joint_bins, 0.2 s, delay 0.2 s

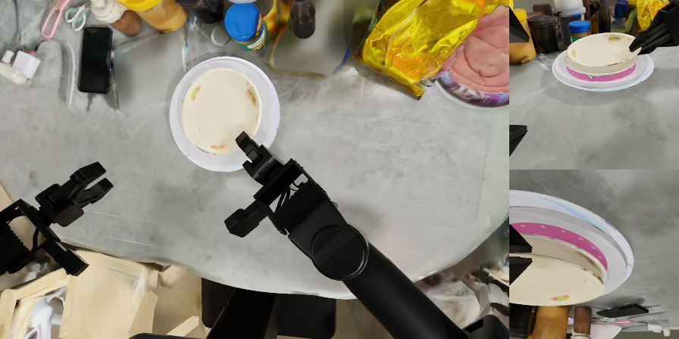R joints 8 -40 41 -110 67 1 21, 342 -58 70, 58 58 -57, 41 40 82, 4. L joints 49 46 12 -122 -61 -27 -13, 272 227 135, 58 -58 -58, -41 41 -82, 80. Camera 303 -205 712, -3 19 -98, -1 -98 -19

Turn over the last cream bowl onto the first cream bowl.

127 129 128 130 128 128 127 0 128 128 128 128 128 128 128 191
